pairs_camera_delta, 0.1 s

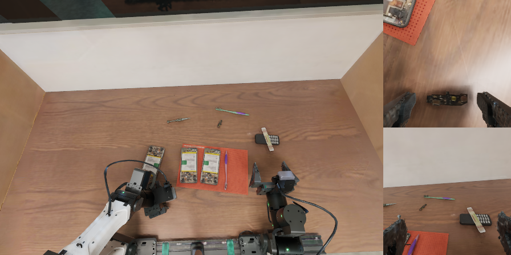R 267 133 694, -2 -86 52, 100 -1 1, 92. L -113 287 810, 44 30 85, 29 85 -45, 62. Camera 873, -2 -48 -88

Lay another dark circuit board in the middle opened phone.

R: position x=+0 y=+0 z=+0 rotation rx=+0.1 ry=+0.0 rz=+0.0 | L: position x=-1 y=+5 z=+7 rotation rx=-2.3 ry=-1.4 rz=+0.1 grip=+1
